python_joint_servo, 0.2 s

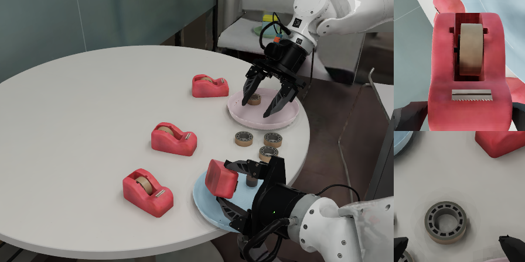R joints -108 -40 77 -126 15 42 32, 317 -94 74, 36 57 -73, 85 -53 1, 58. L joints 95 -13 -24 -113 64 37 30, 316 191 82, 84 -50 -21, 10 53 -84, 50. Camera 192 712 562, 26 -78 -57, -95 -32 0
right.servo_j([-1.879, -0.702, 1.341, -2.206, 0.260, 0.725, 0.567])
right.gripper.move(0.058)
left.servo_j([1.662, -0.223, -0.425, -1.970, 1.110, 0.646, 0.515])
left.gripper.move(0.050)

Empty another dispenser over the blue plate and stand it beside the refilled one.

right.servo_j([-1.896, -0.722, 1.327, -2.210, 0.249, 0.714, 0.541])
left.servo_j([1.635, -0.227, -0.390, -1.967, 1.418, 0.763, 0.314])
left.gripper.move(0.008)
